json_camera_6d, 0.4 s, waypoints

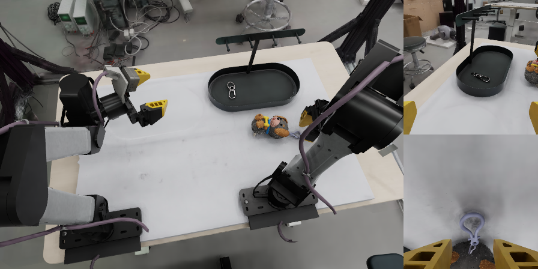R 296 -13 745, -39 40 83, -10 88 -47, 32. L -121 -115 659, 84 -42 35, 54 75 -39, 93. Camera 696, 0 -45 -89
{"right": {"position": [0.296, -0.013, 0.745], "rotation": [0.915, 0.268, 0.302, -0.102, 0.878, -0.468], "gripper": 0.032}, "left": {"position": [-0.121, -0.115, 0.659], "rotation": [0.094, -0.515, -0.852, 0.536, 0.747, -0.393], "gripper": 0.093}}

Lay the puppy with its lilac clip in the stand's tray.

{"right": {"position": [0.289, -0.003, 0.767], "rotation": [0.922, 0.205, 0.328, -0.031, 0.884, -0.467], "gripper": 0.033}, "left": {"position": [-0.122, -0.115, 0.660], "rotation": [0.094, -0.515, -0.852, 0.536, 0.747, -0.393], "gripper": 0.094}}
